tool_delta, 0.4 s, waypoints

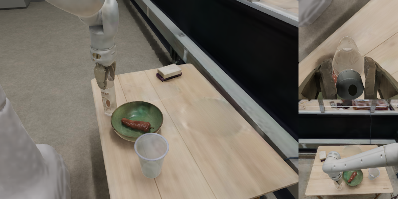R -165 466 687, 0 100 0, 37 0 93, 55. Camera 621, 0 62 78, 100 0 0

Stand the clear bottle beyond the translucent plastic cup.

R500500454500500499459
